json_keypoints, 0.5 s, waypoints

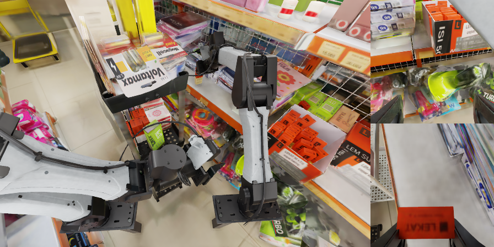R 630 -142 98, 66 26 -71, 36 -93 0, 38. L 121 -120 131, 42 -87 -26, -90 -44 -1, 65. Camera -83 -7 546, 62 -6 -78, -5 -100 3
{"right": {"points": [551.2, -172.9, 183.1, 619.8, -114.8, 98.4, 641.0, -169.2, 98.4]}, "left": {"points": [70.1, -15.6, 162.1, 82.9, -138.2, 130.4, 159.2, -101.1, 131.3]}}

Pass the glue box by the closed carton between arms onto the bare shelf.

{"right": {"points": [551.4, -171.5, 163.1, 618.6, -117.7, 75.4, 637.0, -167.6, 75.0]}, "left": {"points": [70.4, -15.8, 162.5, 82.5, -138.6, 130.6, 159.9, -101.1, 131.6]}}
